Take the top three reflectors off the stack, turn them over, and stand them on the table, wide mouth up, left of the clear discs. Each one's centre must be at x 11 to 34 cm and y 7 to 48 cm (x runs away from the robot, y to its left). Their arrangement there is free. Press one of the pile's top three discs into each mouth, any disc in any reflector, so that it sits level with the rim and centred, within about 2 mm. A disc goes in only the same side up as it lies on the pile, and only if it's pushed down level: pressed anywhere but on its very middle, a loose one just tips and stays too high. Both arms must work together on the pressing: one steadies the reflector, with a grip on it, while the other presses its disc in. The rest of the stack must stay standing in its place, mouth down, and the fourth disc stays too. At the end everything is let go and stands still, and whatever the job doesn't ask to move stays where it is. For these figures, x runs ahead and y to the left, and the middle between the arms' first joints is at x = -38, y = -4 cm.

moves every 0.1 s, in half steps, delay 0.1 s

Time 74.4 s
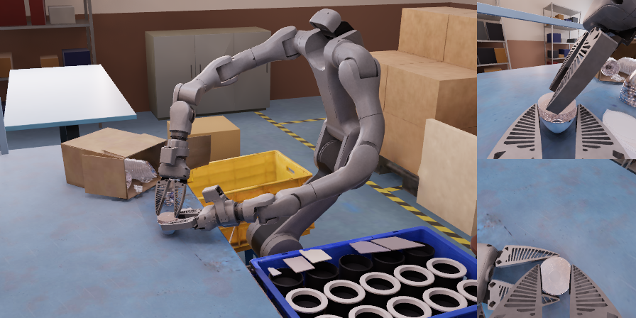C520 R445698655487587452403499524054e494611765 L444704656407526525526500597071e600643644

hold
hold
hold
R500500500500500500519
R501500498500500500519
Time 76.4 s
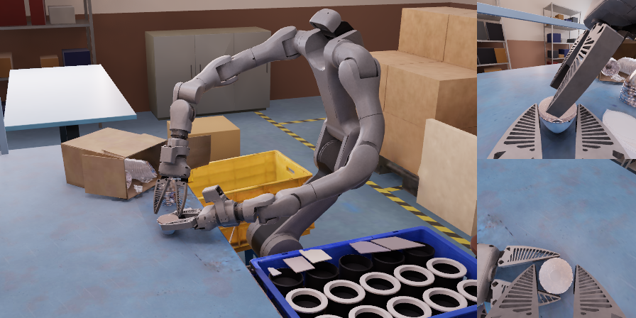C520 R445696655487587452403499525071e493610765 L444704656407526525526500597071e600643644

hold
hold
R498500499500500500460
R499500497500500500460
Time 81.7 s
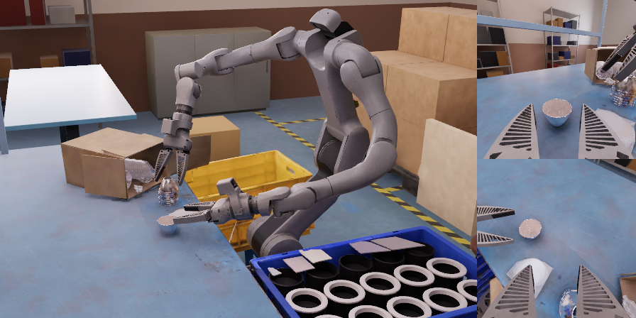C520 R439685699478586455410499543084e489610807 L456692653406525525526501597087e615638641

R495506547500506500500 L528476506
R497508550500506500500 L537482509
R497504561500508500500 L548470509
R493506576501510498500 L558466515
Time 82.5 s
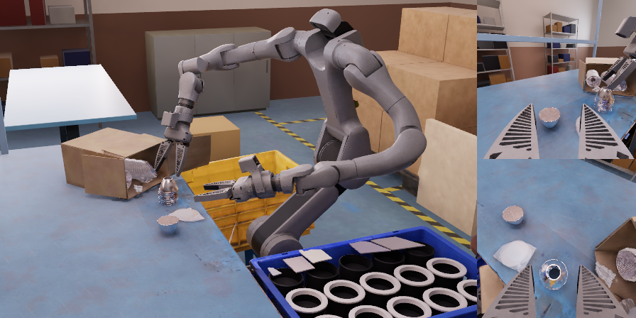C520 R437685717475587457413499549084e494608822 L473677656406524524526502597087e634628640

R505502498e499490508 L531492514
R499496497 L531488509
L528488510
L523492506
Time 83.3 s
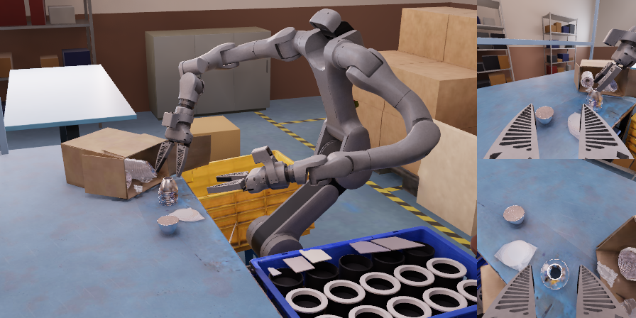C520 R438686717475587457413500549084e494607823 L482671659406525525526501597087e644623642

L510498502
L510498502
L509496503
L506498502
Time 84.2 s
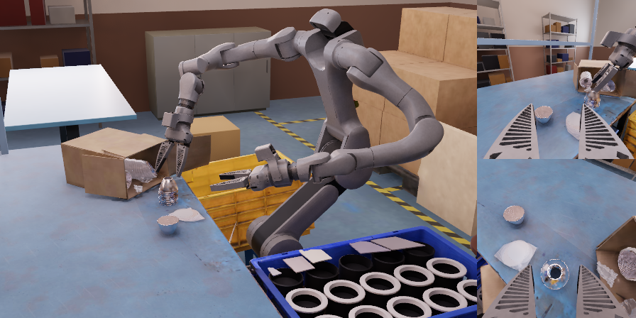C520 R438686717475587457413500549084e494607823 L485670659407525525526501597087e646621643

R502550501
R503532499
R503526499
R503528499
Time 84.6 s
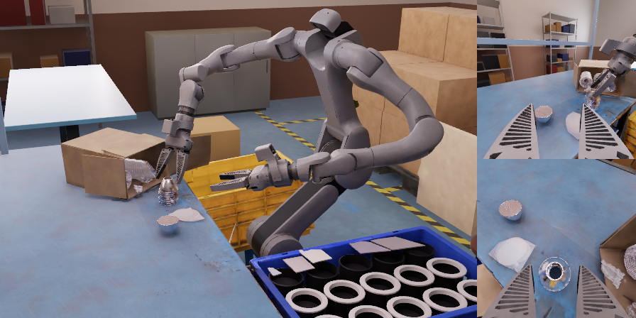C520 R438692717475586456413500549084e495610823 L485670659407526525526501597087e646621643

R504530499
R503526499
R503520499
R503518499
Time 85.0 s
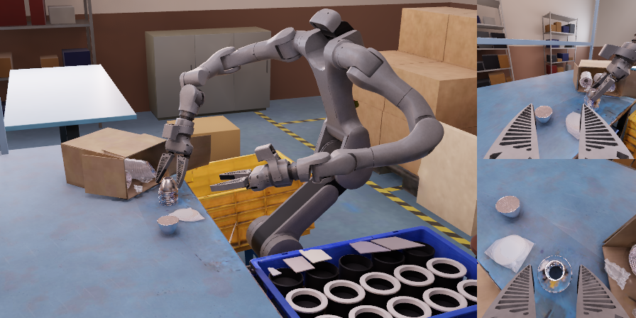C520 R438697716475586456413500549084e496611822 L485670659407526525526501597087e646621643

R502518501
R502518501
R502516501
R503514499
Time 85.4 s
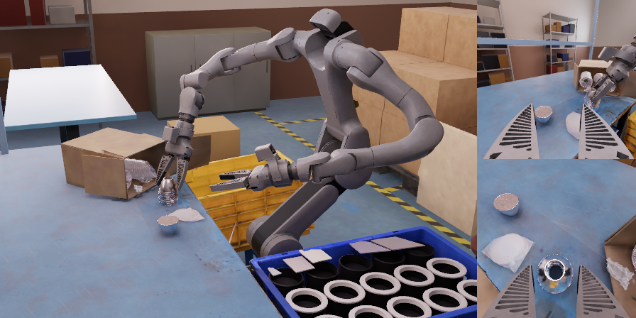C520 R438699716475586456413500549084e496612822 L485670659407526525526501597087e646621643

R502510501
R502506501
R502506501
R502506501
R502506501
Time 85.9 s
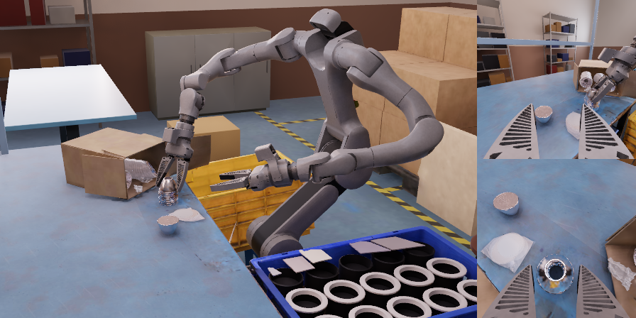C520 R438700716475586456413500549084e496613822 L485670659407526525526501597087e646621643

hold
hold
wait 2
R499500502499500502495 L497496503517500495500
R499500502499500502495 L492494505532500493500
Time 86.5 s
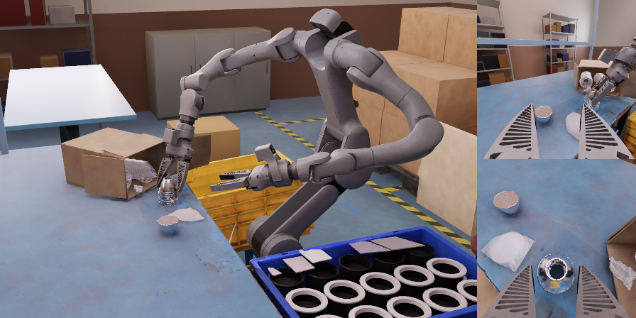C520 R438701716475586456413500549084e496613822 L485670659407526525526498597087e646621643

R499500502500500500491 L489492507537500492500
R497500501500500500491 L489492502535498492500
R500498500500500500491 L487492502535498492500
R503498499500500500491 L488492504537500492500
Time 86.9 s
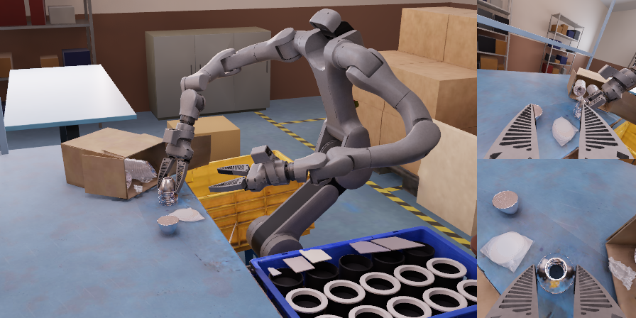C520 R438701716475586456413500549071e496613822 L483668661408524531524471593087e644623643

R500486500500500500495 L488492504537500492500
R496472499500500500495 L487492502535498492500
R494452500500500500495 L487492502535498492500
R492440499499500502506 L487492502537498492500
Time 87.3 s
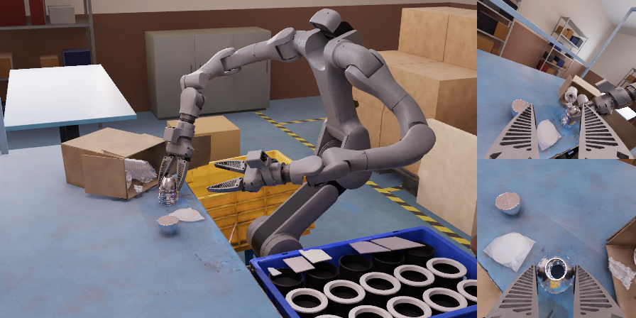C520 R439698716476587456413500549071e496612823 L481666663409520537521446581087e640626642

R492430497486496508500 L487492502537500492500
R496422492472492511500 L486494503537500492500
R504430482466492511500 L486494503537498492500e478524509
R512442473466492511500 L486494503535498492500
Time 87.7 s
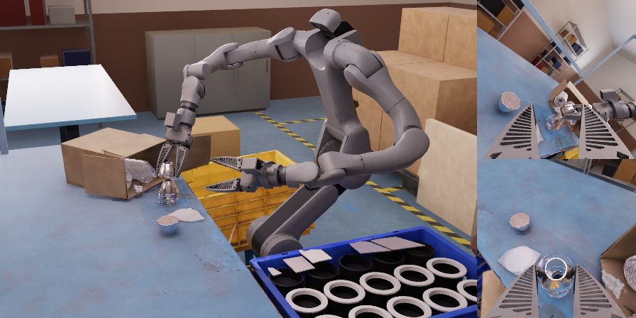C520 R439684713473579445411502545071e499608830 L479665664410514541517424563087e636629642

R520452458465490513500 L486494503537500492500
R522458451465490513500e543524533 L486494503538500490500
R527466444466490511500e539534521 L484496503538498490500
R538484444468490507500 L485494505537498492500
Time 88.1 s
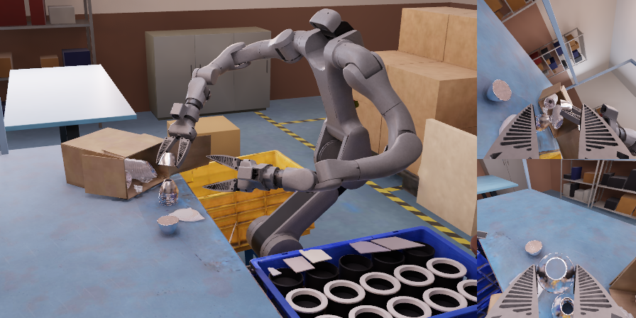C520 R441672704471560425407503538071e507610839 L476663665410508543511409540087e632633643

R525492467482494504500 L491498501521500495500
R519486464478494507500 L491500501521500495500
R524474445471490511500 L488496504531498492500
R534474436467488509500 L485498505537498492500
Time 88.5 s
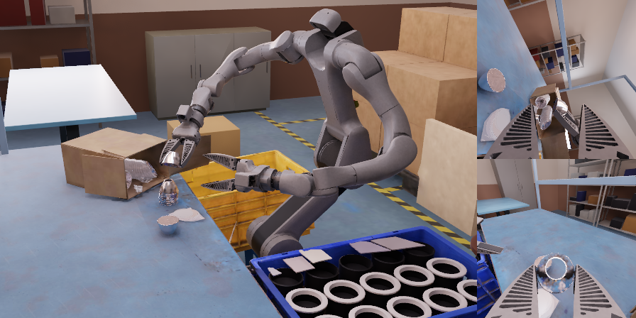C520 R445668695472543414405503532071e512615840 L474662666410503544506402521087e629636644

R532472435464488510500 L485496505537500492500
R521486461479494505500e516544480 L491500501521500495500
R521486461479494505500e517548472 L491498501521500495500e487514512
R528480446471490509500 L488498504532498493500
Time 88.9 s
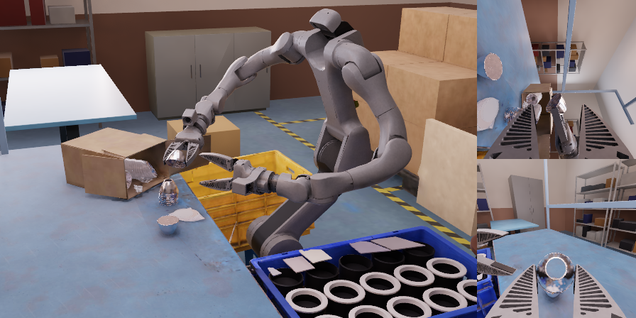C520 R450663684476524406403502525071e515624836 L472661667410498544502400499087e626638646

R532474435464488510500 L485498505537498492500
R533470433464488510500 L485498505537500492500
R521482459479494505500 L490500503521500495500
R511494483491498501500 L489502502521498495500
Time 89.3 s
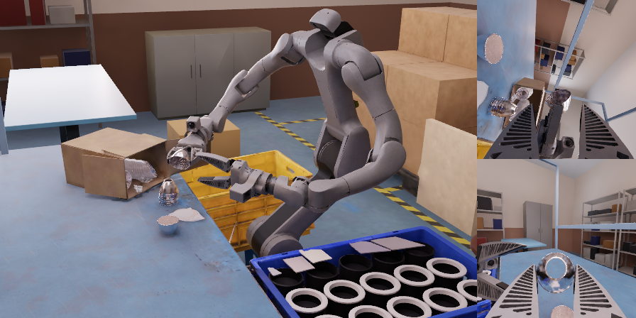C520 R455658673482502402402499518070e517635826 L470660668410492542497403475087e623642648

R503500497 L486498503532498493500
L475502504533498491500
L469500504529498491500
L462498505517498495500
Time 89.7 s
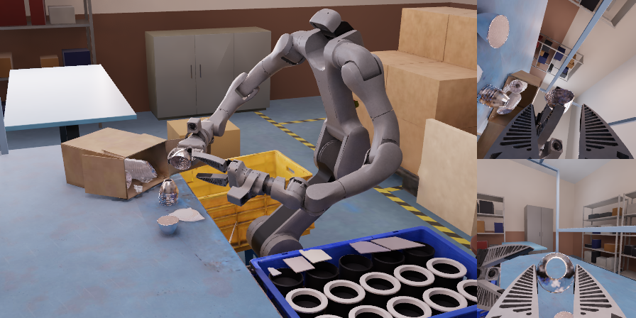C520 R455657672482499402402499518070e518636824 L467659670409488540492411455087e620644650

L461500507
L466500505
L473502503
L478504503
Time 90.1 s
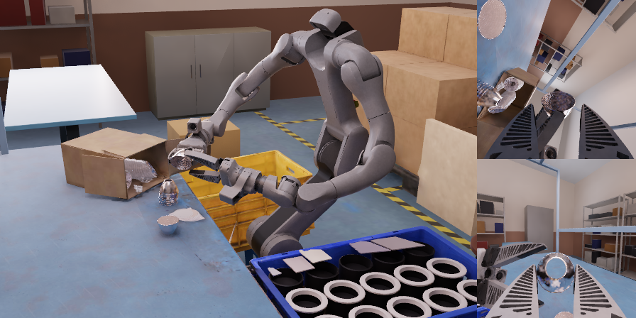C520 R456657672483499402402499517070e518637824 L461657673409486539492413451087e616646651

L480506501
L482506502
L485506501
L485506501
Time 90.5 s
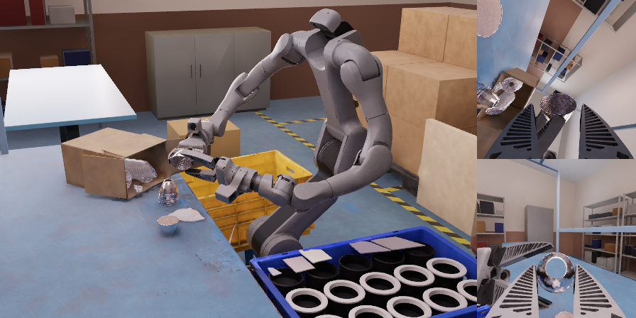C520 R456657672483499402402499517070e518637824 L458657674409486539492414450087e613646651

L485506501
L487508500
L492508499
L494508498
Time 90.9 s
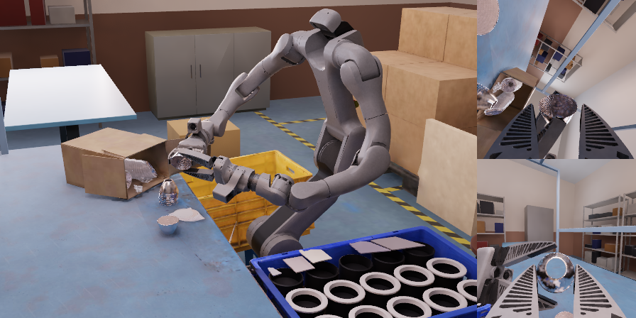C520 R456657672483499402402499517070e518637824 L456657674409486539492413451087e612647651

L495508496
L497508497
L497508497
L496506499
L498504499
hold
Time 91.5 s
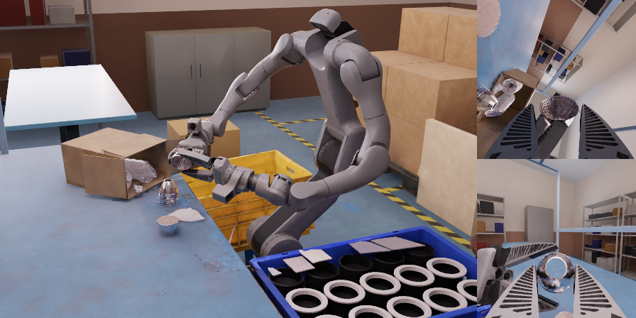C520 R456657672483499402402499517070e518637824 L456657674409487539491413451087e612647651

hold
L499500497500500500495
L498500495500500500495
L498498495500500500491
L501498498500500500491
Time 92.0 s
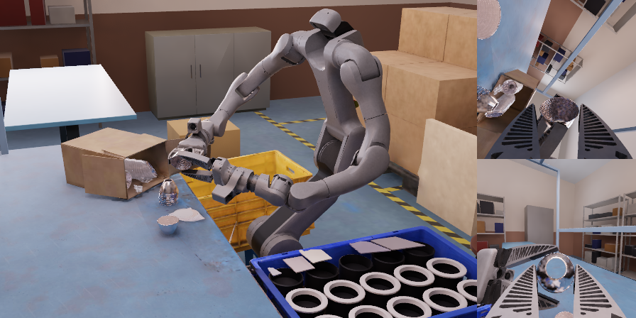C520 R456657672483499402402499517070e518637824 L455658674409487539491413451081e611647651

L500496500500500500491
L500498500500500500491
L502498501500500500491
L502498501500500500491
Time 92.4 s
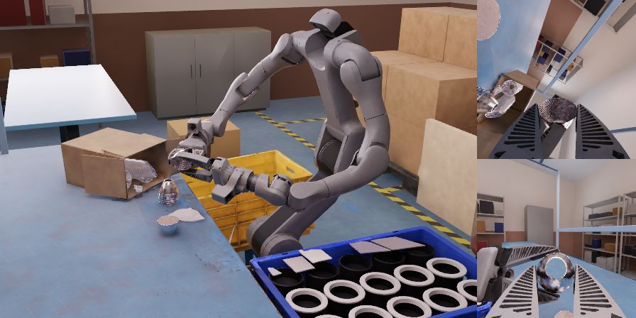C520 R456658672483499402402499517070e518637824 L455658673409487539491413451071e611647651

L501498503500500500495
L501498503500500500495
R500498500500500500514 L500498500502500501495
R500498500500500500514 L500498500502500501506
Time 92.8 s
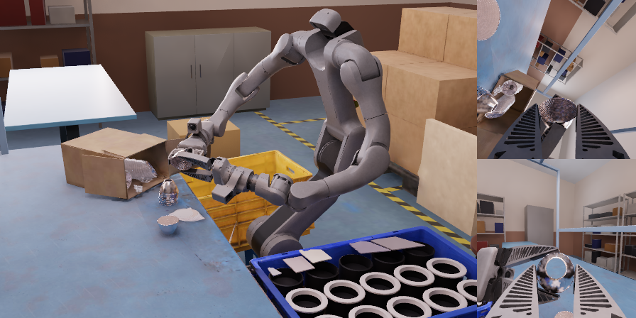C520 R456657672483499402402499517072e518637824 L455658673408488538491413451071e612647651

R499500502502500501510
hold
R496504501
R496502501
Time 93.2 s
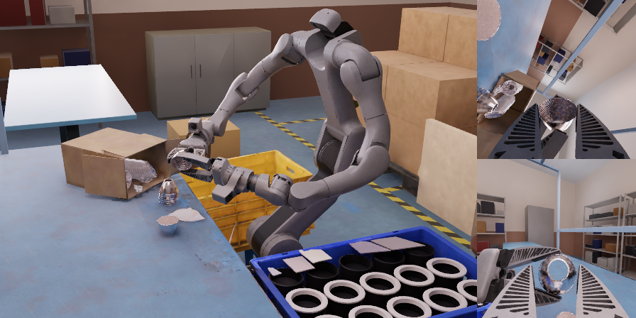C520 R456657672483499401401499517083e518636824 L455658673408488538491413451071e612647651

hold
R501500515 L499506491490502503500
R504500529 L497514480482502504500
R507502545 L497520473473500505500
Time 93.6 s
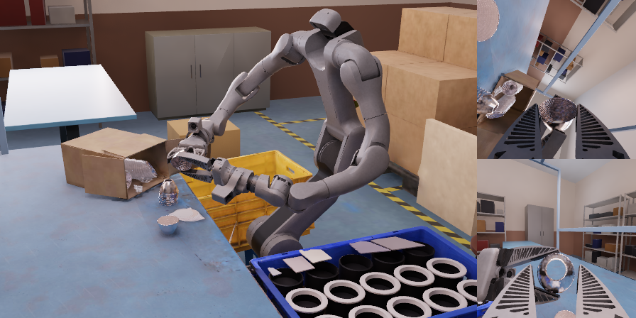C520 R456658674483500401401498517083e518635827 L455659672409488540492411456071e611646650

R509502552501502498500 L498520471466500507500
R508508548512502496500 L501520473463500508500
R506514541522502493500 L502520471461500509500
R501524532525502494500 L503524474461502507500
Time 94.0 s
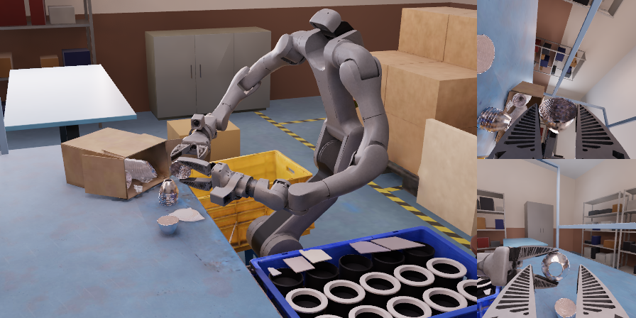C520 R458659682482506402402499518083e520631834 L455663668410493542497403477071e609643646

R495526526525502496500 L503524474463502508500
R492528516523502496500 L503522474463500508500
R492530510524502494500 L503524474463500508500
R492532504524502494500 L504522472462498510500
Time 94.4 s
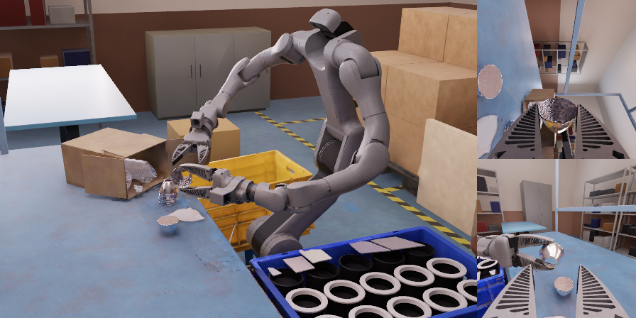C520 R458667687482526405402500519083e517623839 L457669663411500545503400506071e609640641

R492532499525502496500 L504524472461498509500
R491530495525502496500 L503524474461500509500
R495530492524502494500e479506475 L505524474462500510500
R497530490524502494500e478510468 L503524474462500510500
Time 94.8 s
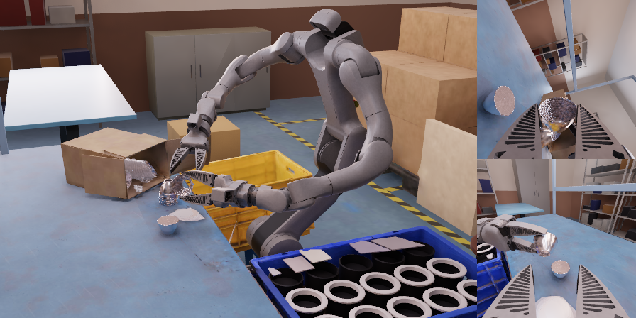C520 R456673687481541411402500521083e513621837 L457673659411506544509405530071e610637638

R503536491524502494500 L505524474461500507500
R502532490524500494500 L505522474461500509500
R498528489524500494500 L504522476462500510500
R497532490524502494500 L505522474462500510500
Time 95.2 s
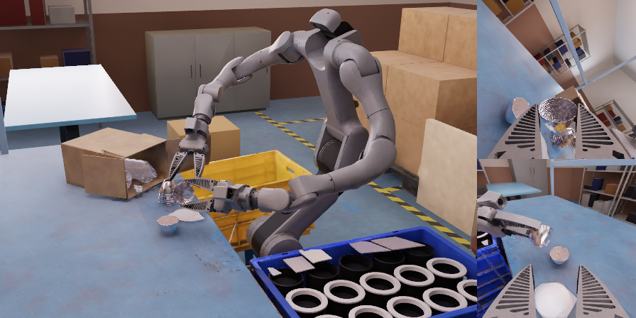C520 R455681686482557420402500522083e508623830 L459679655410513543514417554071e612635636

R497532490523502496500 L505520474462500510500
R499532491523500496500 L504522476462500510500e512500502
R499532491524500494500 L506522479461500509500e511502504
R499532491524500494500 L506518479462500510500
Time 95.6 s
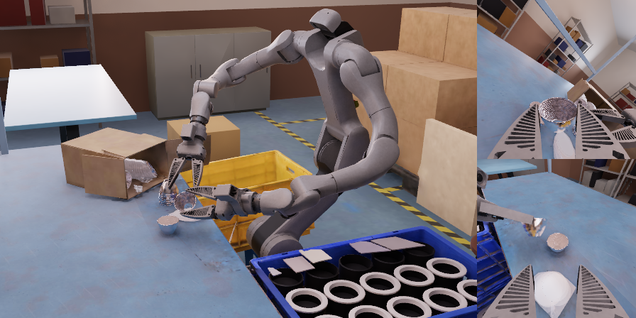C520 R454688686483571431403500524083e501623819 L460685651410519539519435574071e613634636

R502532490524500494500 L504520478462500510500
R502532490524502494500 L505522481462500510500
R503530491524502494500 L505522481462500512500
R505538491517500495500 L504524482462502512500
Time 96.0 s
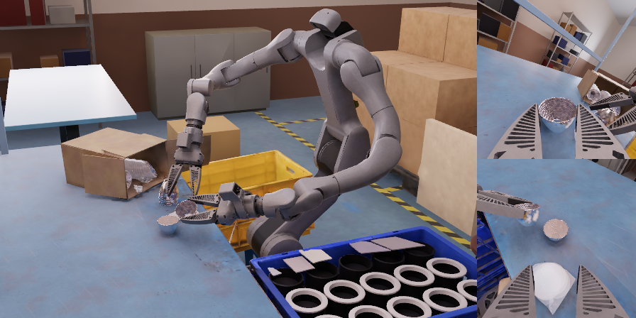C520 R453696686485582445403500526083e496622806 L461689647409523534522458588071e615634636

R505540491510498497500 L502526482465500508500
R504528495505500498500 L500514487477500504500
R505508493 L501514492476500506500
R503502497 L502522490469500508500
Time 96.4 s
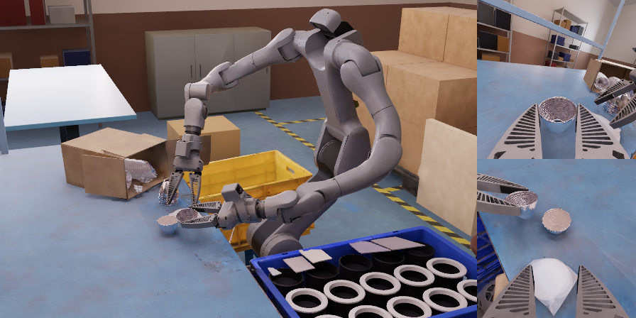C520 R453702685486586451403499526083e495622799 L461695645408525529525482595071e615634637

R504502499 L503516492478500507500
R504500499e490486503 L499510496488500504500
R504500499e490484503 L499512497490500503500
R491492495 L499512497490500503500
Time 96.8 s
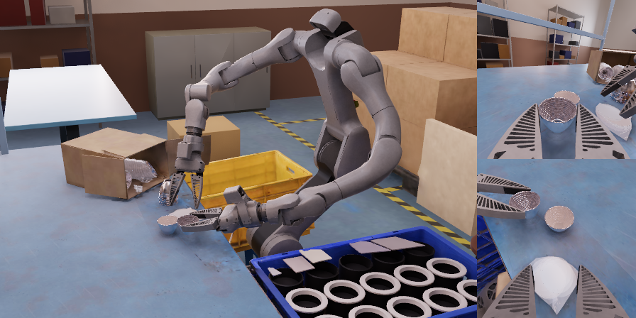C520 R455703685487587451403500525083e494622799 L462698644407526527525492596071e615635638

L498506495492500504500
L497506497492500504500
R504500499 L499506497492500504500
L499506497493500502500
